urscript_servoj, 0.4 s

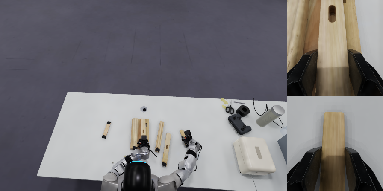R joints -40 -50 29 65 34 18 40, 373 -333 12, 65 16 -74, 25 -97 1, 28. L joints -33 -1 -47 5 -64 33 78, 331 -27 44, 76 3 -65, 3 -100 -1, 34. Camera -97 -5 1207, 57 -1 -82, 2 -100 3
servoj([-0.7003, -0.8670, 0.5081, 1.1431, 0.5999, 0.3142, 0.6915]) # right
rq_move(171) # right
servoj([-0.5802, -0.0258, -0.8213, 0.0826, -1.1145, 0.5740, 1.3606]) # left
rq_move(153) # left

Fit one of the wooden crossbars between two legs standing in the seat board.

servoj([-0.5315, -1.0945, 0.3785, 0.5639, 0.7813, 0.6199, 0.5501]) # right
rq_move(255) # right
servoj([-0.6502, 0.0815, -0.7332, -0.1632, -1.3404, 0.7567, 1.4829]) # left
rq_move(255) # left
